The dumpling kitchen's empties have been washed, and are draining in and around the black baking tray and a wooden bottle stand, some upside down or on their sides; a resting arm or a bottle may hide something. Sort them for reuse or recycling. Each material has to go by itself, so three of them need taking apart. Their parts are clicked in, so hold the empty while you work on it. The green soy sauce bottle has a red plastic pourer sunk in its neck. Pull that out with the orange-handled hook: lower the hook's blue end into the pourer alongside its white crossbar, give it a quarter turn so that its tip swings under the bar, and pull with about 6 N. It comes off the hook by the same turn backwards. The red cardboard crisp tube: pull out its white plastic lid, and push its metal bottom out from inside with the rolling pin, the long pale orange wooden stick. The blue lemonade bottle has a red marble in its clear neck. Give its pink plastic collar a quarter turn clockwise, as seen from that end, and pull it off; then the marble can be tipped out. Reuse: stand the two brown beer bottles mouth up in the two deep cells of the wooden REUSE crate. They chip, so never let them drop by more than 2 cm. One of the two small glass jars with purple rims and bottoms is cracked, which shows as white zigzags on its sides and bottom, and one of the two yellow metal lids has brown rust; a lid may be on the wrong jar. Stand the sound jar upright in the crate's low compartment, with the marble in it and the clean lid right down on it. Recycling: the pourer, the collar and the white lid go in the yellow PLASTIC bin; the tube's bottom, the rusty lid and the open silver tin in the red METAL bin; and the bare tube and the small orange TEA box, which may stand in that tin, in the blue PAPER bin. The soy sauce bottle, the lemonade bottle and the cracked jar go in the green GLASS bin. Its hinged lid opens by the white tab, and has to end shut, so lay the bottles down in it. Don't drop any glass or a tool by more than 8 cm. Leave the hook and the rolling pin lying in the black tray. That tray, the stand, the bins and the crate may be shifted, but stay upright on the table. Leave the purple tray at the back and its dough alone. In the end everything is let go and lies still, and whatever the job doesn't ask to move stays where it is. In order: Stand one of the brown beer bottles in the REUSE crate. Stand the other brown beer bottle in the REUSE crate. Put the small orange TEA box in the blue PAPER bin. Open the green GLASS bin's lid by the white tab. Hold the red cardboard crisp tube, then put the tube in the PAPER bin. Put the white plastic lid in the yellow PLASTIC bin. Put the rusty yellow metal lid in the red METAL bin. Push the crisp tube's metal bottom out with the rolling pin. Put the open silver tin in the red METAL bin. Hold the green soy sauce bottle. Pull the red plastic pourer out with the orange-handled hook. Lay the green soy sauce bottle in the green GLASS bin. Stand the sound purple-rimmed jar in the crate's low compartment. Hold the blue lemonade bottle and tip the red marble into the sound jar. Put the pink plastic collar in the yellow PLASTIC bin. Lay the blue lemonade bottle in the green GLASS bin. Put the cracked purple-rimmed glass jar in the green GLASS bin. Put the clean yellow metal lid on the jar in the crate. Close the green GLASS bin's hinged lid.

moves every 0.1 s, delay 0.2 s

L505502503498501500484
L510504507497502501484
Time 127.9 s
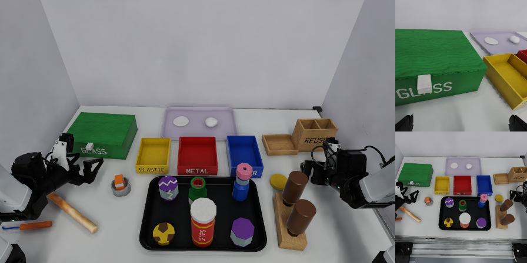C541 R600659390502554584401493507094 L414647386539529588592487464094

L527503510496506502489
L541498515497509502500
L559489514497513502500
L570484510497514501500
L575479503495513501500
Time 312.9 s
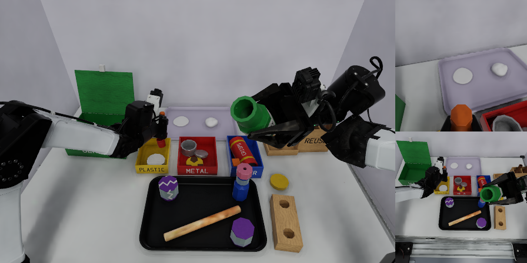C541 R520564333406488467527536411054 L470630417527536589596502470016

L493475502509497495490
L494476501508496496490
L494477501508496496490
L493477501508496496490
L493477501508496496490
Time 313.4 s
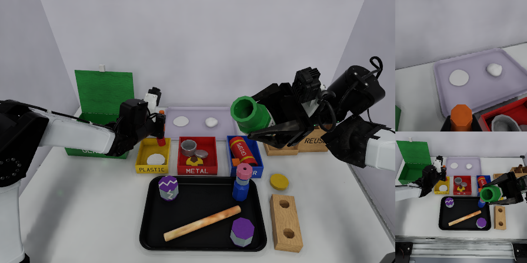C541 R520564333406488467527536411054 L470630418532535588594500466016

L493478500507496496490
L494481500506496497490
L495486501505497498490
L497495501502498499490
L499503500
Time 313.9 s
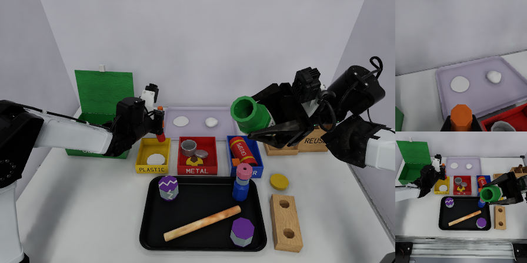C541 R520564333406488467527536411054 L469624418531528591595499467016

L500506500
L501506500
L501506500
L501506500
L501506500
L501506500
L501506500
L501505500
L501505500
L501505500
L501504500
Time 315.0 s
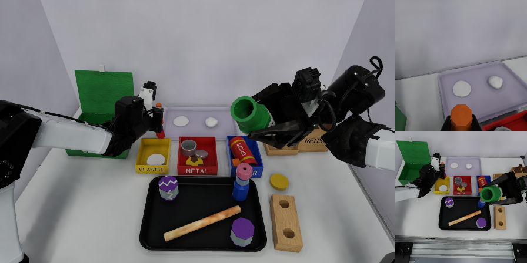C541 R520564333406488467527536411054 L468623418530526592595499469016

L501503500
L501502500
L501502500
L500501499503500499490
L499500499506500498490
L495510495506500498490
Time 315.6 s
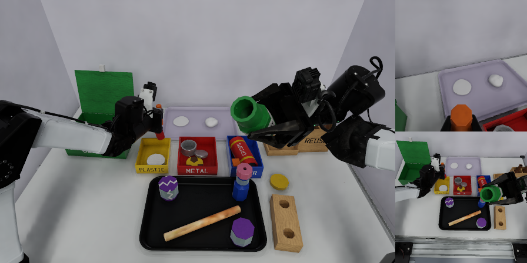C541 R520564333406488467527536411054 L468623418530527591595500469016

L493518491506500498490
L494524493505500499490
L496525496504500499490
L498519500504500499490
L498516500504500499490
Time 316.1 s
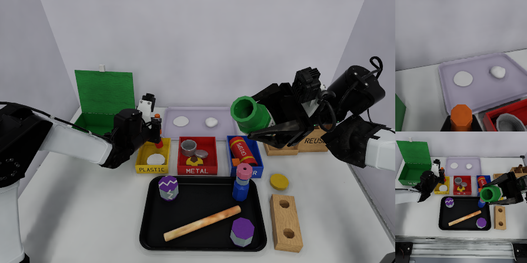C541 R520564333406488467527536411054 L466633416530527591595500469016

L498510500504500499490
L498508500504500499490
L498503499502500500490
L497499499
L497500498
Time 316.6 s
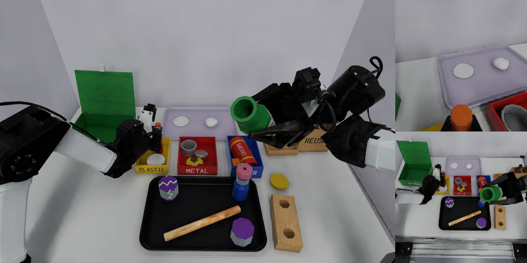C541 R520564333406488467527536411054 L466640415530527591595500469016

L496500498
L498501499
L501502501501501500490
L503502501501503500490
L506501501501506500490
L507501500501510501490
L509501499501513501490
L511501498501519501490
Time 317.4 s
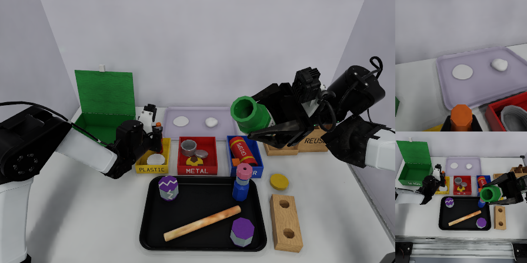C541 R520564333406488467527536411054 L467640416532526591594500467016

L512502496501523501490
L513500496501527501490
L514498497501530501490
L514499495501532501490
L514500494500534501490
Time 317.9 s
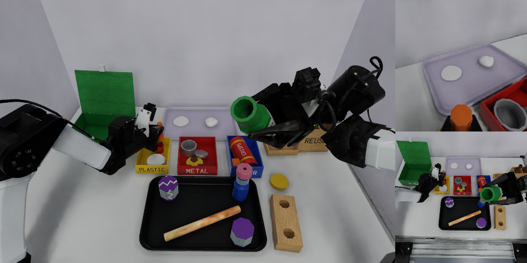C541 R520564333406488467527536411054 L468640416549526583586501449016

L513501492500535501490
L512502491499536502490
L511503490499536502490
L509505489498536502490
L507505488497535501490
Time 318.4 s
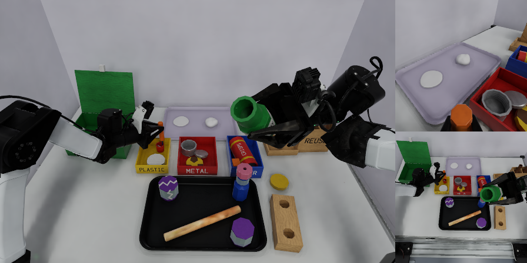C541 R520564333406488467527536411054 L468640417574526561563501423016

L505507487497535501490
L504507486496534500490
L503508485495533500490
L502508484494531500490
L500508483493529500490
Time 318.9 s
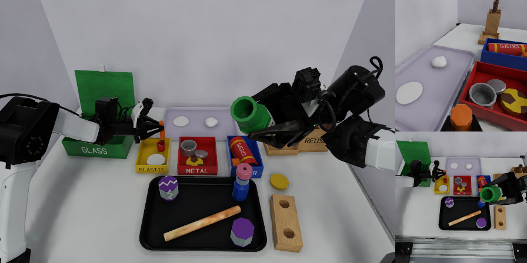C541 R520564333406488467527536411054 L469640418591526531532503405016

L499507483493526500490
L498507482492524500490
L499503490495519499490
L500499498497515499490
L499499496496510499490
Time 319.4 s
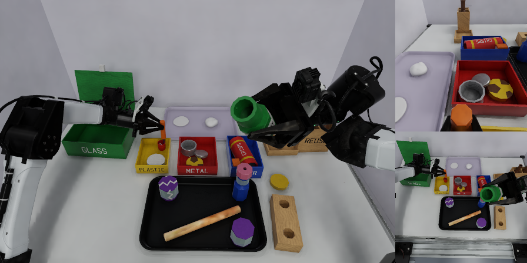C541 R520564333406488467527536411054 L470640420596528504503504400016

L498499493496507499490
L497500490497504499490
L497499491496503498490
L497499493495502498490
L497499493495501498490
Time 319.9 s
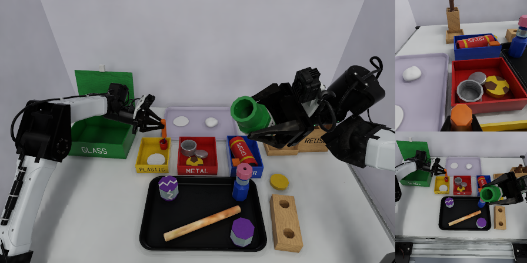C541 R520564333406488467527536411054 L470640421596528495493505400016

L498499494495501498490
L499499495495501499490
L500499495496501499490
L501499496497501499490
hold
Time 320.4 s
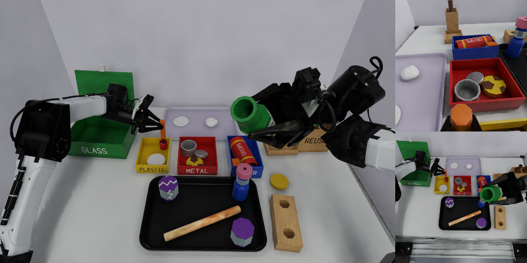C541 R520564333406488467527536411054 L470640420596527493492503400016

hold
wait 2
L502500502
L503499502499500500490
L504499503
L505498505
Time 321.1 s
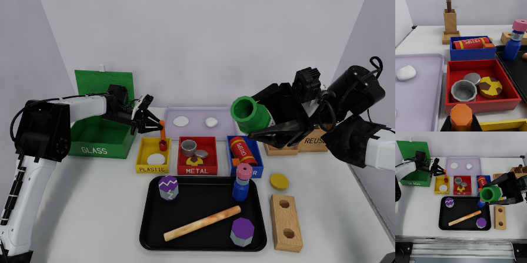C541 R520564333406488467527536411054 L470640419596526492492501400016

L505498505
L506497505
L505497503501500500490
L504497502
L504497501
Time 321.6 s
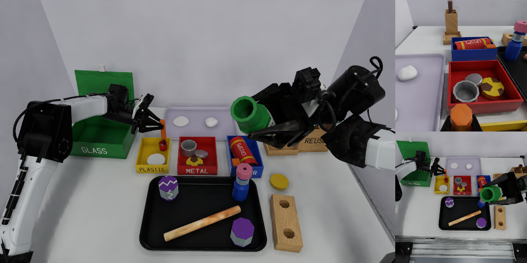C541 R520564333406488467527536411054 L470640420596526492492500400016

L504497501
L504497501
L504497501
L504498501
L502497502
L502498502
L501498501
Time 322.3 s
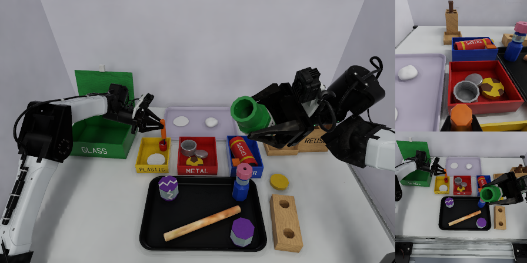C541 R520564333406488467527536411054 L470640420596526492492499400016

L501498501
L501499501
hold
hold
hold
hold
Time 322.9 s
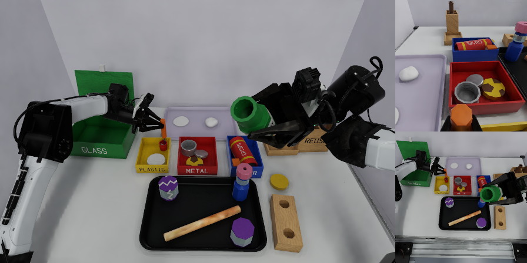C541 R520564333406488467527536411054 L470640421596526493492500400016

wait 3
L500497500502500501490
L500493500
L500491500503500500490
L500489499
L499487498502500500490
L499483498503500500490
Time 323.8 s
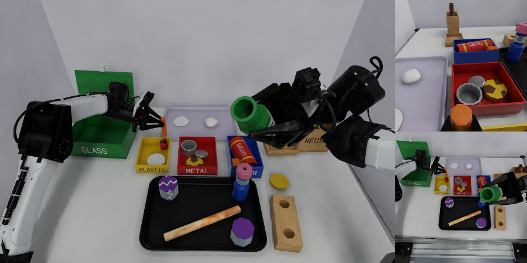C541 R520564333406488467527536411054 L471638421596526493492502400016

L499479498504500500490
L499474498505500500490
L499469497506500499490
L499464497507500499490
L499463496507500499490
L499464496507500499490
L498469497506500499490
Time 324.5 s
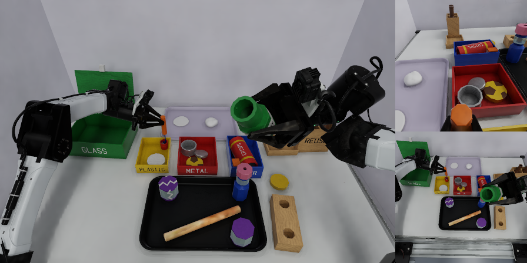C541 R520564333406488467527536411054 L471636421597525493492504400016

L498474498506499499490
L498478498505499500490
L498481498504499500490
L498483497
L497486497
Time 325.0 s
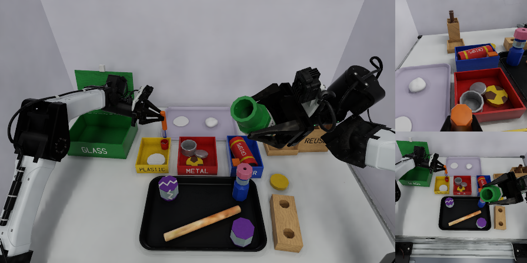C541 R520564333406488467527536411054 L471631421597525494492508401016

L498487497
L498492497
hold
L499507500
L500509500
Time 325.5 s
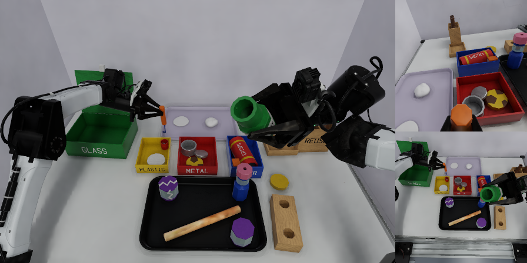C541 R520564333406488467527536411054 L471625421597525495492512401016

L500507501
L500507500
L500506500
L500506500
L500506500
L500506500
L500506500
L500506500
L500505500
L500505501
L500504500
L500503500
hold
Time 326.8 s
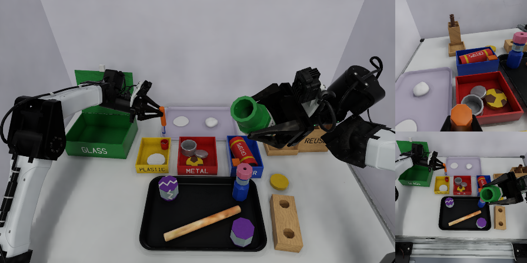C541 R520564333406488467527536411054 L471627421597525495492511401016

L500498500
L500498500
L499494498497499502490
L498490497494498504490
L502484489487493516490
L507476483484489526490
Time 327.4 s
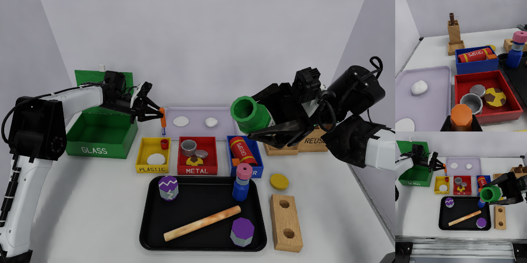C541 R520564333406488467527536411054 L471628420596526495492509401016

L515477460482487537490
L522478436481488545490
L522478416485492546490
L517477409491495544490
L507488410496497542490
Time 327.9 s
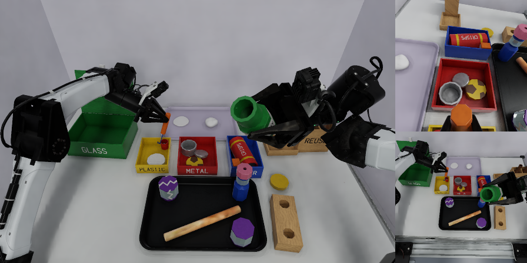C541 R520564333406488467527536411054 L477626409582556494502486401016

L498503413498498542490
L492521420502498544490
L490531427506499545490
L493545440513500547490
L498553451519500548490
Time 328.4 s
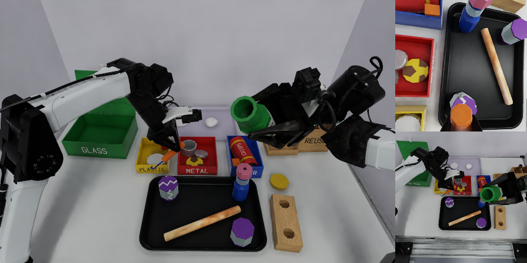C541 R520564333406488467527536411054 L486626373544589486505482402016

L510556474527499543490
L519563491531498538490
L523564506528497528490
L527552515525497516490
L517532517518497506490
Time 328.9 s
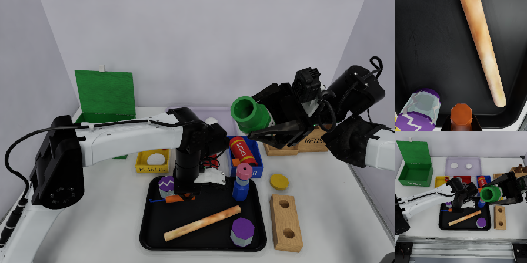C541 R520564333406488467527536411054 L494649350492600502500502400016

L510519516511498500490
L505506512507499498490
L500503508505500500490
L497501507504500501490
L497499507504500501490
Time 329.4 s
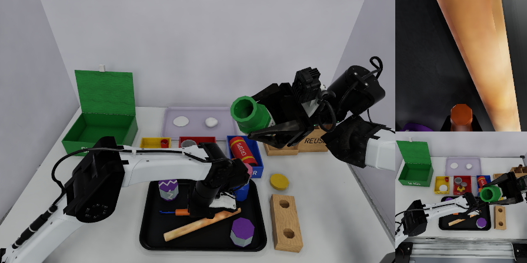C541 R520564333406488467527536411054 L499664350482597514499514401016

L497499506504500502490
L497499506504500502490
L497499506504500502490
L497499506504500501490
L497499505503500501490
L498499504
L499498503
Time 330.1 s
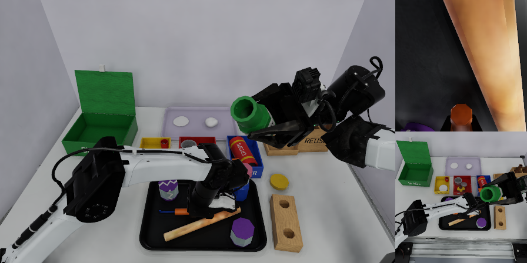C541 R520564333406488467527536411054 L498664351480597516499516401016

L500498502
L500498501
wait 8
L500498500500499500520
L501498500500499500520
L501498500500500499518
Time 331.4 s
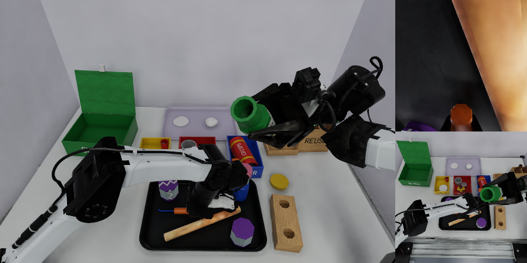C541 R520564333406488467527536411054 L498664352480596517499517402016

L502499501
L502498501
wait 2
L499498500500500500500
L498498499499500501500
L496489496
L495479494498500502500
R500499500501501501490 L496464489494498501500
L498448484491496498500
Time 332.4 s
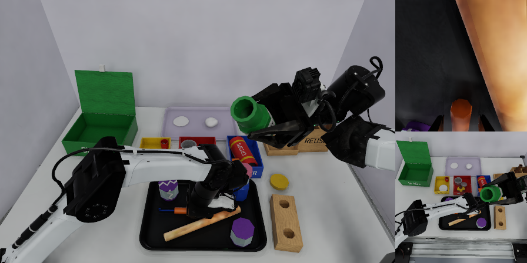C541 R520564333406488467527536411054 L497664352479596517499517401034

R497506507505504502490 L497432489486487489538
R494514513508507503490 L489424494481479483538
R496524522518511505490 L486413507485470475524
R498533528525514505490 L491405518491465469500
R508548537533515503490 L500401520499466465500
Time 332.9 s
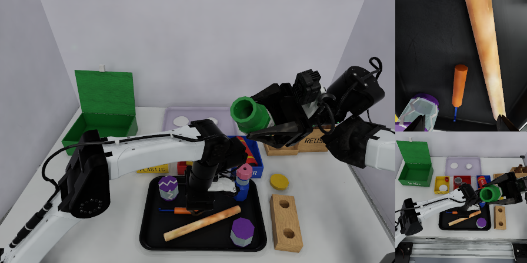C541 R520565334406488468524541412054 L497647351488599505512506401071

R518559543538517500490 L510399518504470462500
R523568551535518497490 L509409512505477464500
R524573553531517495490 L507418511506482465500
R515573559528519494490 L504441510505488471500
R508572564528522493490 L502464509504493477500
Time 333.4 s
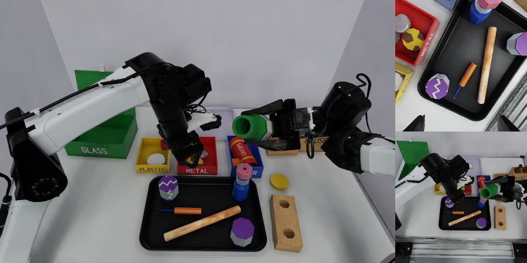C541 R525582349401494486506571429054 L493611359526596510549496413072

R482558561532524494490 L507491506501497487500
R461543556537524495490 L512508505500499493500
R443523536538520497490 L515513504499501497500
R431504516539514499490 L514514502499501499500
R440489504537509500490 L513507502
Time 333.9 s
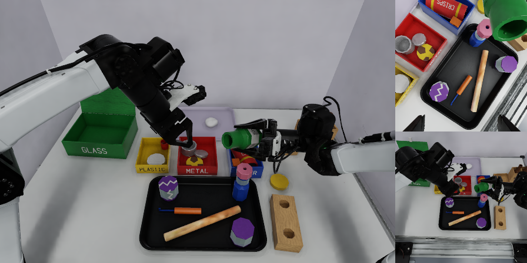C541 R522610371401506514498587451054 L489601361542589517556490418072

R452484500534506501490 L513506502
R472487500524503502490 L512506502
R484492499515500501490 L512506501
R492490501510498502490 L512506501
R494487500508498503490 L512506501
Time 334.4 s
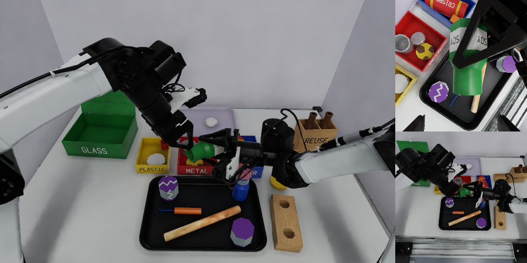C541 R502616369403507521503598480054 L490602361541589517556489418072

R495486500506497504490 L511506502
R495486500505497504490 L508507501
R495486500505497504490 L506506500
R495486500505497504490 L504503498
R496487500505498504490 L501500498
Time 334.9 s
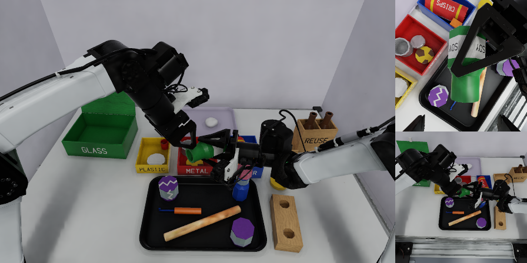C541 R502617370403507522503598483054 L492603363543589517556489418072

R497490499504498503490
R498494498502498502490
R499497498
R499500498
R500501498
